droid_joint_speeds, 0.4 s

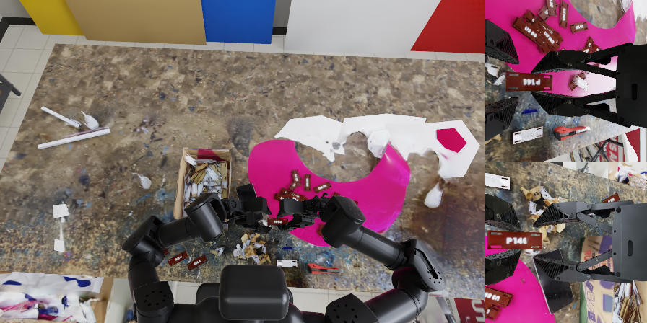R joints -53 -61 52 -138 -28 63 59, 344 -112 144, -1 48 -88, 100 4 1, 27. L joints -44 29 -48 -133 23 80 -45, 345 -75 139, 2 -68 -74, -100 -4 1, 49. Camera 75 15 1280, 41 2 -91, 5 -100 0

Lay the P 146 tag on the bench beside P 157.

[0.00, 0.00, 0.00, 0.00, 0.00, 0.00, 0.00, 0.85, -0.01, 0.01, -0.02, 0.01, -0.01, -0.04, -0.01, 0.86]
